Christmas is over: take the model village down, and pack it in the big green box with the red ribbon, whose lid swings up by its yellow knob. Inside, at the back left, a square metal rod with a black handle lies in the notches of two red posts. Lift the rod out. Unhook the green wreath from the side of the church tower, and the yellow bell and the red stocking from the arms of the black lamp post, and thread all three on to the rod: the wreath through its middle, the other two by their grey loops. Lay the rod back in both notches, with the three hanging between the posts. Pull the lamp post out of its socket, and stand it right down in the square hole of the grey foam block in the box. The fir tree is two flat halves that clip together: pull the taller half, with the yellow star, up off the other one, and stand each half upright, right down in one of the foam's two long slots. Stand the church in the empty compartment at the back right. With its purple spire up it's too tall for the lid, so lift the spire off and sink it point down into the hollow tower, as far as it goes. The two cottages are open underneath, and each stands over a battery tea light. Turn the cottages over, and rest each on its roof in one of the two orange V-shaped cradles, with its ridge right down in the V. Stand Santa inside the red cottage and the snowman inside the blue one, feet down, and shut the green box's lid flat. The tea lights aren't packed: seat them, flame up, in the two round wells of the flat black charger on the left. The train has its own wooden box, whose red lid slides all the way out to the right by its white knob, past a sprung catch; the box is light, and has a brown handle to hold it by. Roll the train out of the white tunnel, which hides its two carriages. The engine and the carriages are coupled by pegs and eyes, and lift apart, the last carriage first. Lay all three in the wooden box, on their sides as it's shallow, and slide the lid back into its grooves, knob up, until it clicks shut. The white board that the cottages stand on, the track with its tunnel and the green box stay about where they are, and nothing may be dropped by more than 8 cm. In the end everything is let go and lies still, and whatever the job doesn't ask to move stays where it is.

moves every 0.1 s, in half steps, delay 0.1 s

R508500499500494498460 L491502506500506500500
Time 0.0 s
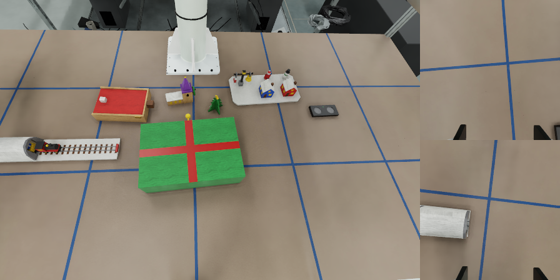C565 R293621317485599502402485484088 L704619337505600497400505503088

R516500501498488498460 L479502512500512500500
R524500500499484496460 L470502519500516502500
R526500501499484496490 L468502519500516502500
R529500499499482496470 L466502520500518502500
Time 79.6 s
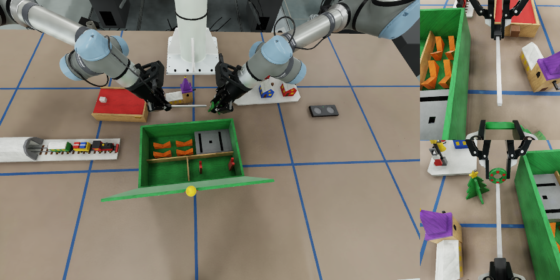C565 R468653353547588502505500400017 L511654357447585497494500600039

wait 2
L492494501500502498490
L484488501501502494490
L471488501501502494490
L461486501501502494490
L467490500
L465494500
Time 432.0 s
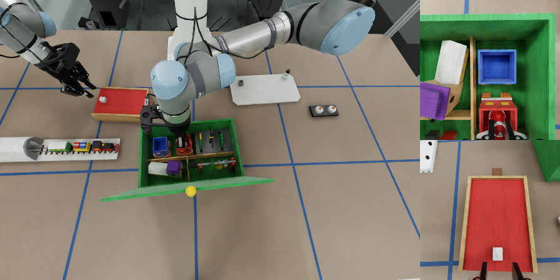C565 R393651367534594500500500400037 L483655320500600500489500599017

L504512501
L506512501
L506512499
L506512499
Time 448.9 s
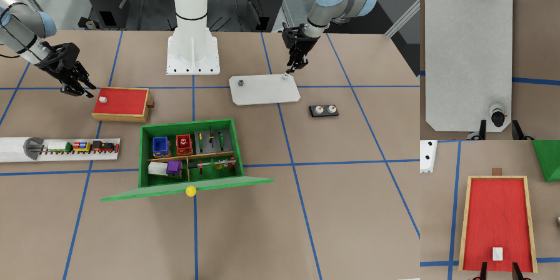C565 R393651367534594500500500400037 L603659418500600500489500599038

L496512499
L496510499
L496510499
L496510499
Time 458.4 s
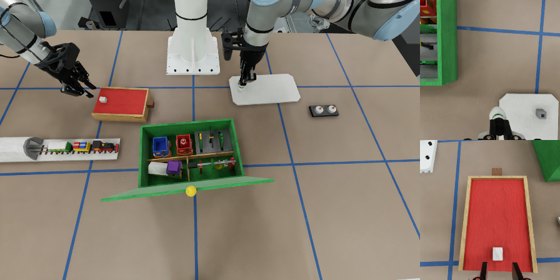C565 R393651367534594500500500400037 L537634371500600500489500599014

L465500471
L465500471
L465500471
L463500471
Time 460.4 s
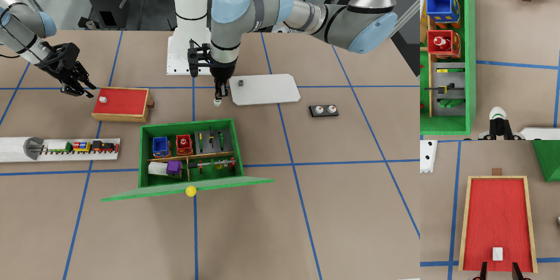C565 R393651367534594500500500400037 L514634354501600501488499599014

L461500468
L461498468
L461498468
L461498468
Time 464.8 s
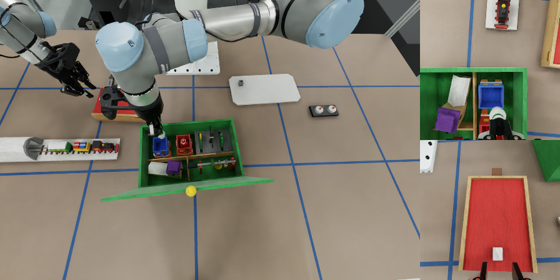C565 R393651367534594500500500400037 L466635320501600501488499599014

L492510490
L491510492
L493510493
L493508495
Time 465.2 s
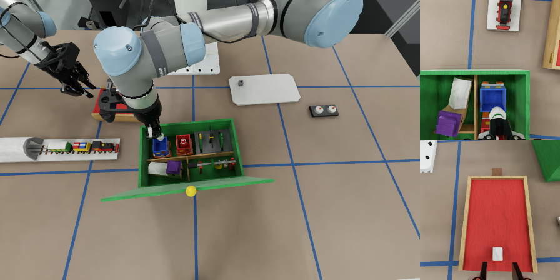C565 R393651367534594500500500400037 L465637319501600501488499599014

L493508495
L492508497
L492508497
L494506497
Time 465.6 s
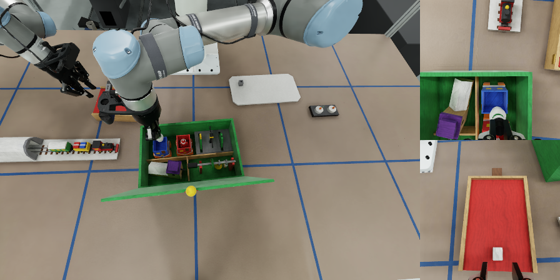C565 R393651367534594500500500400037 L464637318501600501488499599014

L494506497
L494506497
L494506497
L494506497
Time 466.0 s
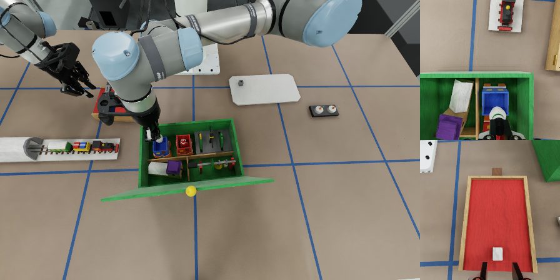C565 R393651367534594500500500400037 L464638318501600501488499599014

L494508497
L492508497
L494506499
L494504499
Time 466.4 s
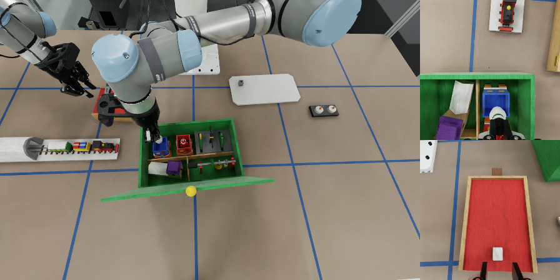C565 R393651367534594500500500400037 L463639317501600501488499599014

L496502499
hold
hold
hold
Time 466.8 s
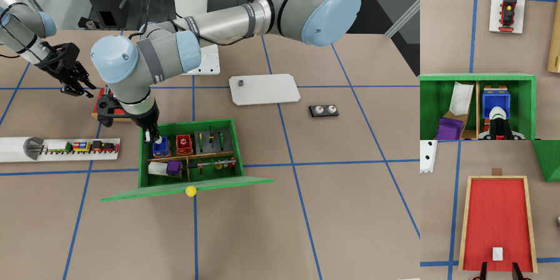C565 R393651367534594500500500400037 L463639317500600501488499599014

L498514502
L498524502
L498534500
L500538500
L502532500
L502532500
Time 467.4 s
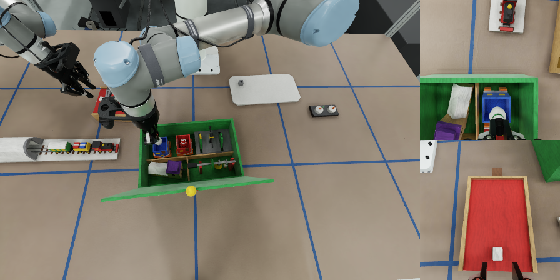C565 R393651367534594500500500400037 L462643317500600500489500599014

L502532500
L504532501
L504532501
L504530501
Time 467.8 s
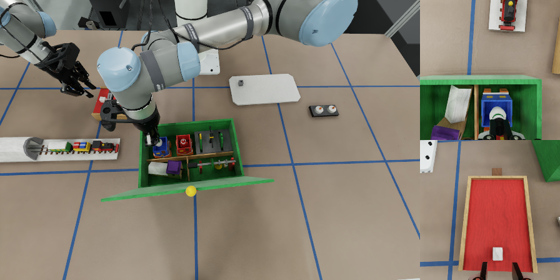C565 R393651367534594500500500400037 L462646317500600500489500599014

L504530501
L506526501
L506524501
L506522499
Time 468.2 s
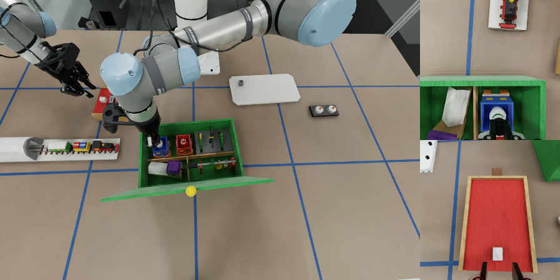C565 R393651367534594500500500400037 L462649317500600500489500599014

L506522499
L504520499
L504518501
L504516501
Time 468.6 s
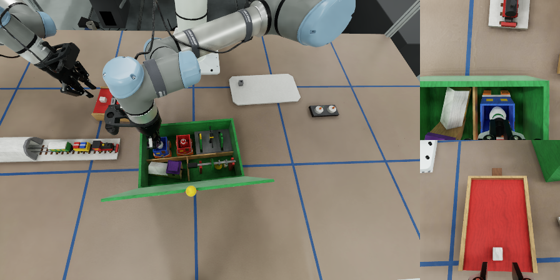C565 R393651367534594500500500400037 L462651317500600500489500599014

L504514501
L504514501
L504512501
L504512501
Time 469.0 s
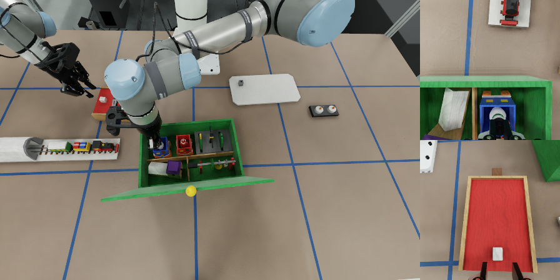C565 R393651367534594500500500400037 L462652317500600500489500599014

L504512501
L504512501
L504512501
L504512501
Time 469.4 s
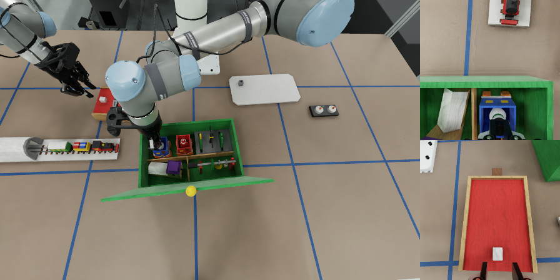C565 R393651367534594500500500400037 L462653317500600500489500599014

L504512501
L504512499
L504512499
L502508498
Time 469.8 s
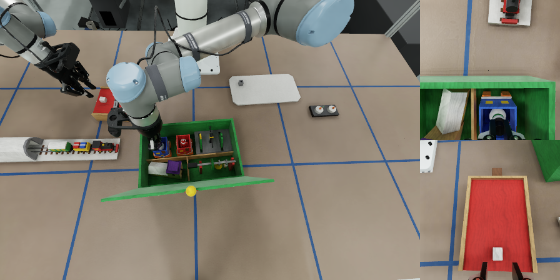C565 R393651367534594500500500400037 L462654317500600500489500599014

L502506500
L502504500
hold
hold
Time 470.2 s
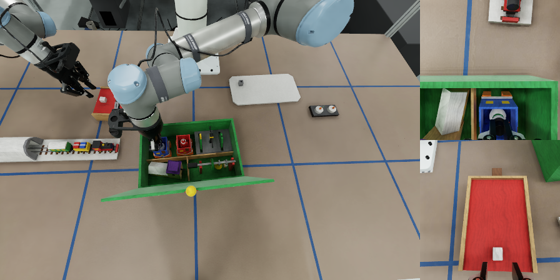C565 R393651367534594500500500400037 L463655317500600500489500599014

hold
L502500500500500500516
L502500500500500500516
L502500500500500500516
L502500500500500500516
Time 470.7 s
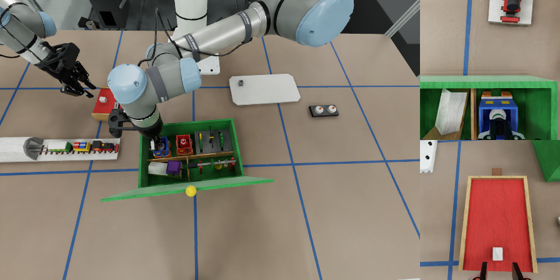C565 R393651367534594500500500400037 L463655317500600500489500599015

L502502500500500500514
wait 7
L498470500
L498442500
L495422530500502512514
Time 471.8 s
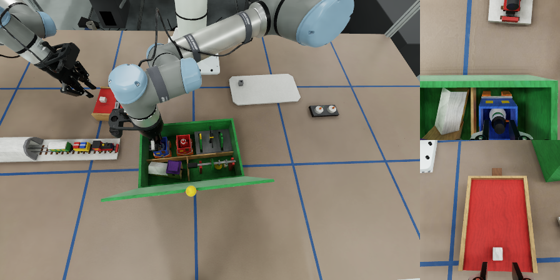C565 R393651367534594500500500400037 L463654318500600501489500599030

L491410557500504524514
L492428568499504528514
L492450568499504528514
L492470564500504524507
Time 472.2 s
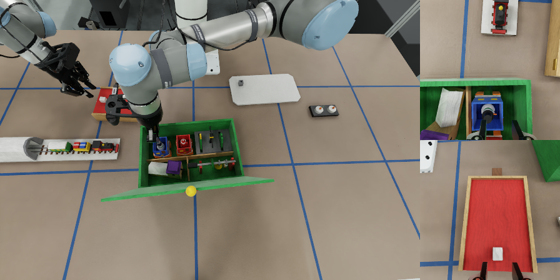C565 R393651367534594500500500400037 L462644323491600500490499599044

L491484559498504522500
L490492555498504520500
L491496551498504520500
L491498547499502518500
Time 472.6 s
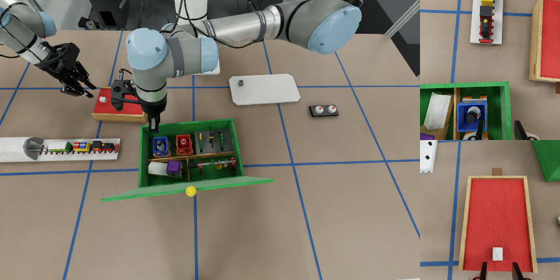C565 R393651367534594500500500400037 L460643330482598500492499600044

L491498547499502518500
L491498547501502518500
L491498549500504520500
L491498549500504520500
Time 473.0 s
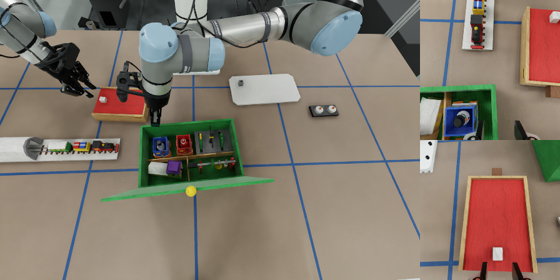C565 R393651367534594500500500400037 L459643336475597500493499600044

L491498549498504520500
L493498550498504520500
L493498548499504518500
L494502546499502518500
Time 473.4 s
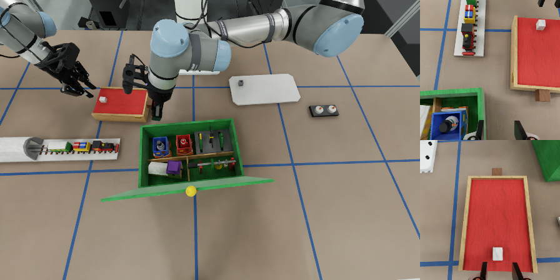C565 R393651367534594500500500400037 L458643342467594500495498600044

L492506545499502518500
L492510545499502518500
L491512547499504518500
L491512547499504518500
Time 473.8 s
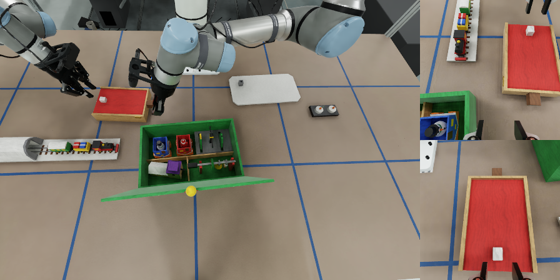C565 R393651367534594500500500400037 L457644347460592500496499600044

L491512547499504518500
L491512547499504518500
L493510537499502514500
L494514533499502514500
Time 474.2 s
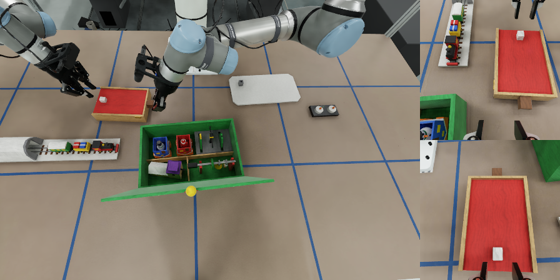C565 R393651367534594500500500400037 L456645353453588500498499600044

L494518533500502512500
L496524534499502514500
L495526536499502514500
L496528534499502514500
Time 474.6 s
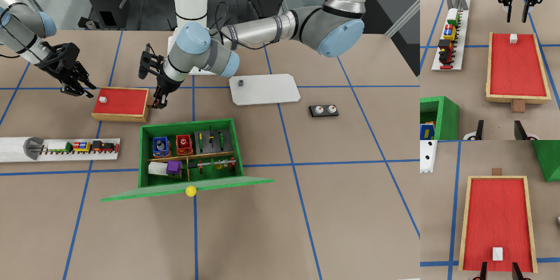C565 R393651367534594500500500400037 L456647357448586500498499600044

L496528532500502512500
L497528530500502512500
L497526528500502510500
L495524526500502510500
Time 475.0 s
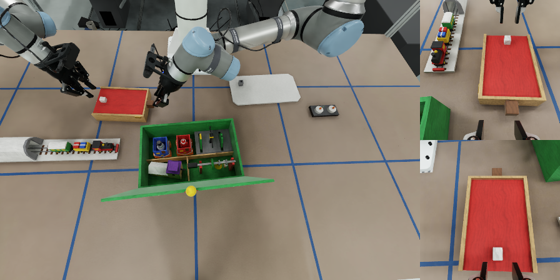C565 R393651367534594500500500400037 L455650361444583500499499600044

L496518520501502508500
L497516518499500506500
L497516516499500506500
L499516514
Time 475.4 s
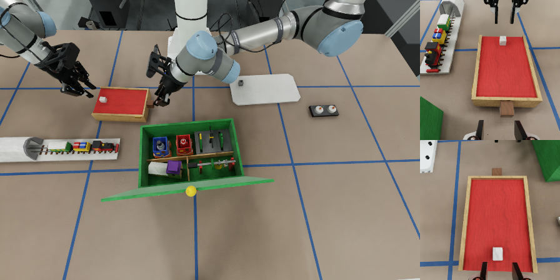C565 R393651367534594500500500400037 L455653363441581501500499600044

L499516514499500504500
L500514512499502504500
L500514510
L498512510501502504500
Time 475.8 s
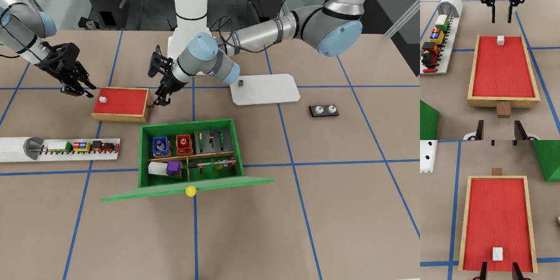C565 R393651367534594500500500400037 L454654365439580501500500600044

L499512508
L499510508
L499510508499500504500
L499508508
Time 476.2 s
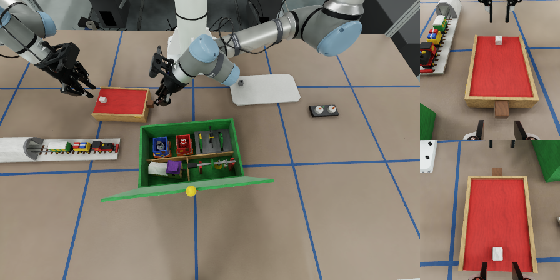C565 R393651367534594500500500400037 L454655366438579501501499600044

L501508506
L501508506
L501508506
L499508506502500502500
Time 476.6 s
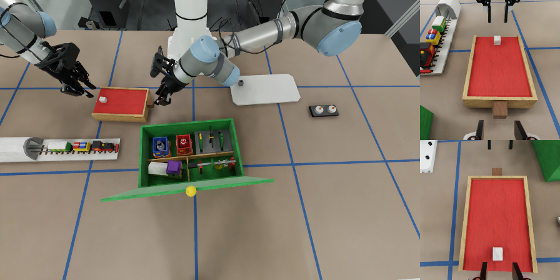C565 R393651367534594500500500400037 L454656367437578501501500600044

L499506506
L499506504
L499506506500500502500
L501508506
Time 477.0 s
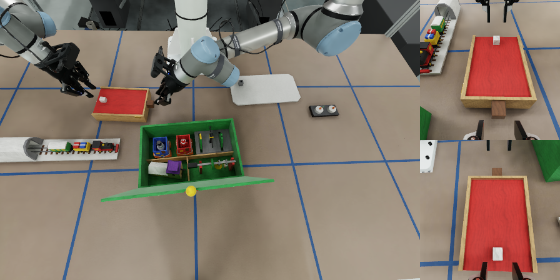C565 R393651367534594500500500400037 L454657368437577501501499600044

L501508506500500502500
L501506504
L500504502
hold
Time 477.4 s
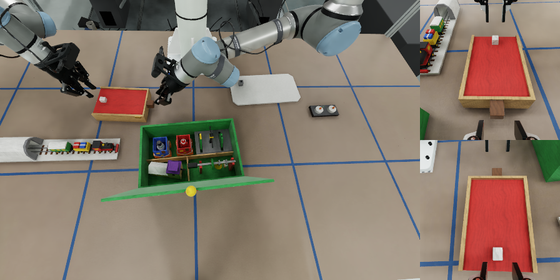C565 R393651367534594500500500400037 L454657368436577501501500600044

hold
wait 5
L492508501
L486516499
L480524500
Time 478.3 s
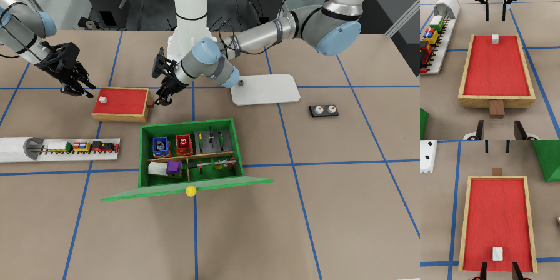C565 R393651367534594500500500400037 L454658368436577501501499600044

L476526500
L478524498
L480522498
L480522498
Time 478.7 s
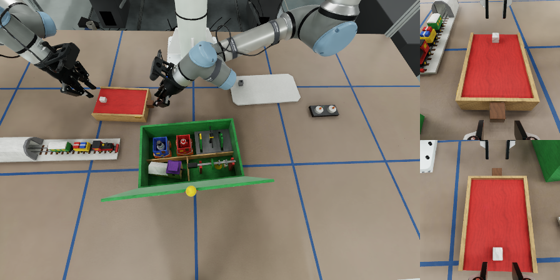C565 R393651367534594500500500400037 L451662368436577501501499600044

L482520501
L482520501
L484518501
L484516501
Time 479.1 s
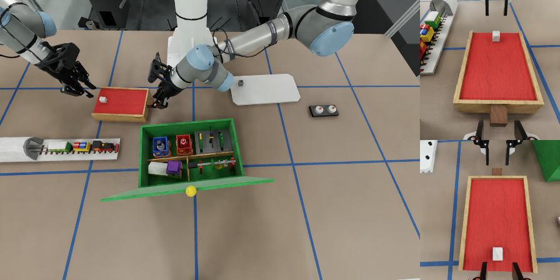C565 R393651367534594500500500400037 L449664368436577501501499600044

L486514499
L488512500
L490510500
L490510500
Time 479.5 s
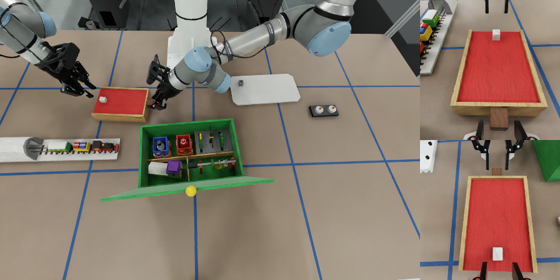C565 R393651367534594500500500400037 L447666368436577501501499600044

L490508500
L490508500
L492508501
L492506501
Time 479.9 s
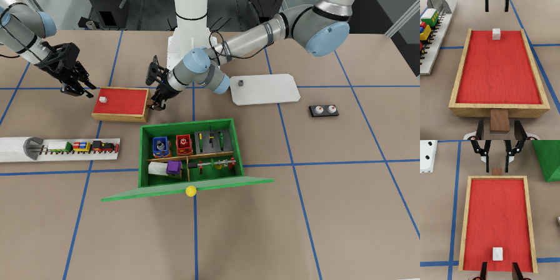C565 R393651367534594500500500400037 L446667368436577501501499600044

L494506501
L494506501
L494506501
L494506501
